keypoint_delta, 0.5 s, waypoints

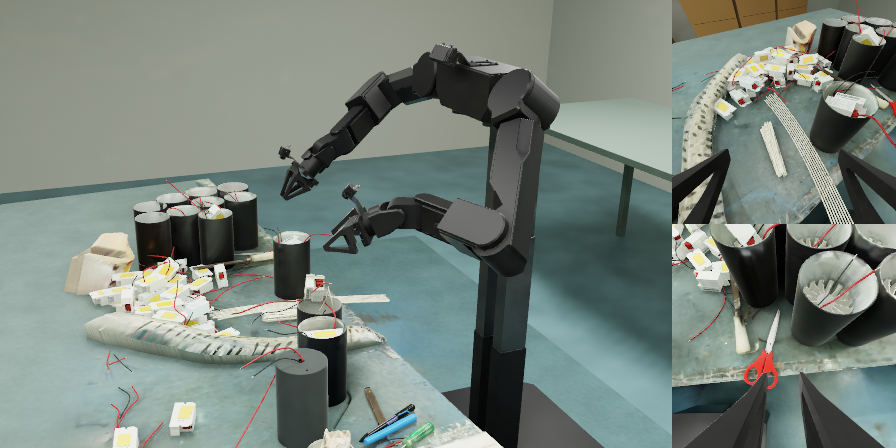R -144 700 2169, -66 71 -24, -34 -1 94, 28. L -8 665 1720, -88 44 16, 18 0 98, 98. Camera 866, 0 34 94, 100 0 0

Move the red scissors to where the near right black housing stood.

done
